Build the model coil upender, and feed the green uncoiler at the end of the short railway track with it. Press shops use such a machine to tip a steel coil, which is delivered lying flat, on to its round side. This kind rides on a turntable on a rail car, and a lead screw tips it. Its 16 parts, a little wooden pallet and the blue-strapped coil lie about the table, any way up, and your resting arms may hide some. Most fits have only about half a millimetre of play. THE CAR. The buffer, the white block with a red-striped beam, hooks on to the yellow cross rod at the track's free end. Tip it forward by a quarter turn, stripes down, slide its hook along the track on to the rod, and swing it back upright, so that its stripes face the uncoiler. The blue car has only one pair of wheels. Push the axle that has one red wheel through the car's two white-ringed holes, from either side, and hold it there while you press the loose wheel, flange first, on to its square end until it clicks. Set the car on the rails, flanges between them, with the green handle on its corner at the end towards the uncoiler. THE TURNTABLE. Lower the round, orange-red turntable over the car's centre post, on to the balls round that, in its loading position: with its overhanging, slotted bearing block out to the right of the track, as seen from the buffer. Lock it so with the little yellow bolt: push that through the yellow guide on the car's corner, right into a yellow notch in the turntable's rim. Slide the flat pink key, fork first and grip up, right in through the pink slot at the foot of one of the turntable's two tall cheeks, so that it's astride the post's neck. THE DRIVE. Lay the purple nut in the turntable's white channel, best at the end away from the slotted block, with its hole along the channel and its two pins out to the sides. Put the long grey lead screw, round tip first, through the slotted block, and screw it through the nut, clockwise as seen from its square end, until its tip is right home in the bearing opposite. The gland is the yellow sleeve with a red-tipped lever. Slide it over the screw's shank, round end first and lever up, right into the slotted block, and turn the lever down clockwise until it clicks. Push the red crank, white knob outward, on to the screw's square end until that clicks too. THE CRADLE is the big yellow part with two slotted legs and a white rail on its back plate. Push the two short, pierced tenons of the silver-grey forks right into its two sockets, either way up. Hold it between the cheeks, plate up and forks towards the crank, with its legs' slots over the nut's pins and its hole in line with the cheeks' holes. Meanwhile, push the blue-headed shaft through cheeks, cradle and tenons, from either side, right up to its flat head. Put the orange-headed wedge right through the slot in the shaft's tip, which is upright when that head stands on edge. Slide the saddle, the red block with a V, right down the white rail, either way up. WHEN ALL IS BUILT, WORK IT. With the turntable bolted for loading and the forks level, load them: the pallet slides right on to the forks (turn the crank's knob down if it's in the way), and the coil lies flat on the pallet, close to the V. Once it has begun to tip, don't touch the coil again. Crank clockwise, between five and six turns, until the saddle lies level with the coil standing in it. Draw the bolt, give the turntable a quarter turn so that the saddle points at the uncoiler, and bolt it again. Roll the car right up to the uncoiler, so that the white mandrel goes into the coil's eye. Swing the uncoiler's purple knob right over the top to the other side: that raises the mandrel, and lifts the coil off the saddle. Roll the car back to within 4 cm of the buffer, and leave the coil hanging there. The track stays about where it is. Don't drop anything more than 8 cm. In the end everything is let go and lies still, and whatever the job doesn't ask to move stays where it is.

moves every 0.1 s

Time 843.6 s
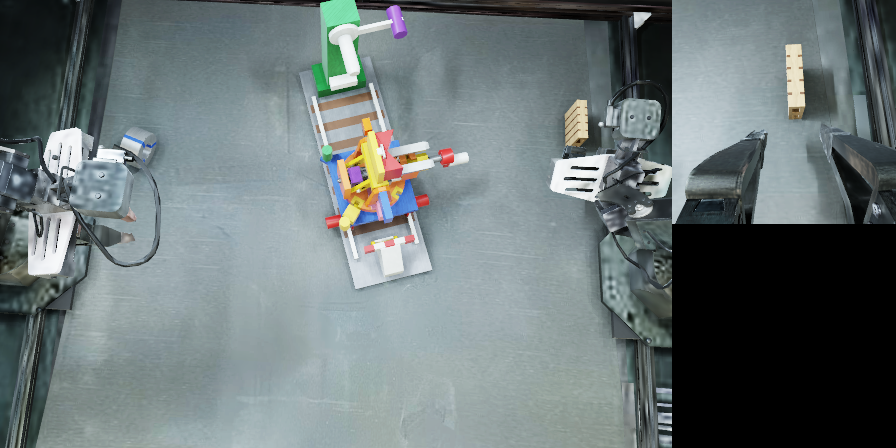C576 R589724336503571570600503493039 L443685294549587498502501600015

R505515514501500496500
R506516514501500496500
R507513510501499495500
R507512508501499495500
R507512507500499496500
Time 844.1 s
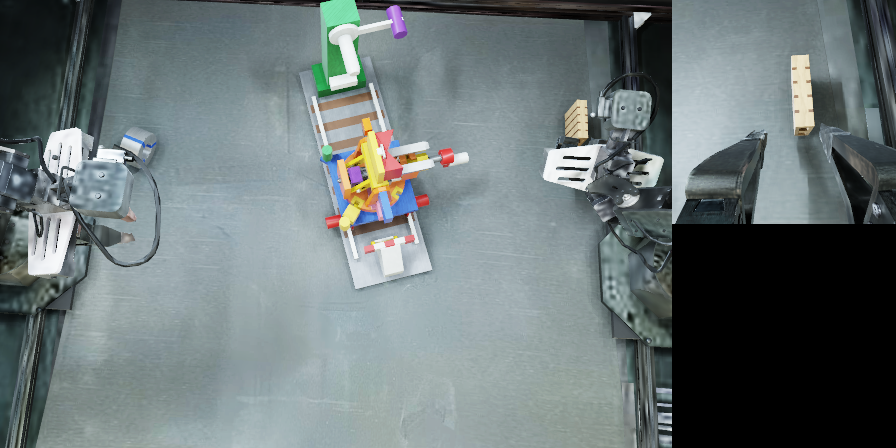C576 R588728340503570571600503493039 L443685294549587498502501600015

R508512507500499496500
R509512507500500496500
R509512506500500495500
R508512506500499495500
R507510505500499496500
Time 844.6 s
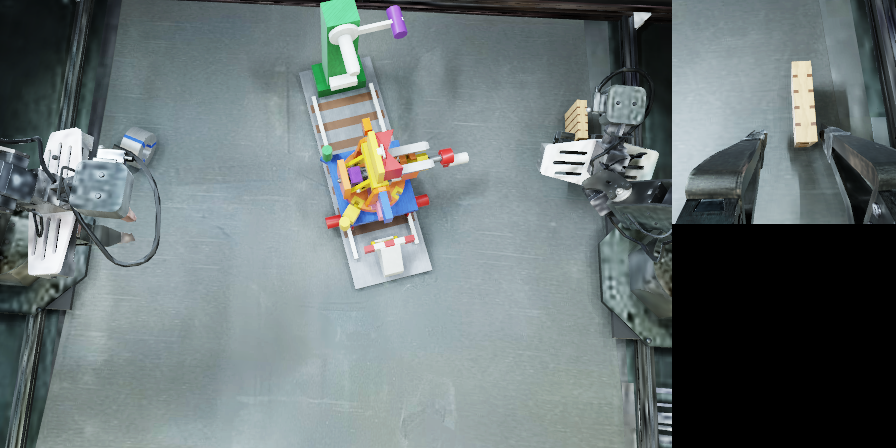C576 R589731343503570571600503493039 L443685294549587498502501600015

R507508502500499496500
R507506501500500496500
R508506499500500496500
R507505500500500497500
R508505499500500496500
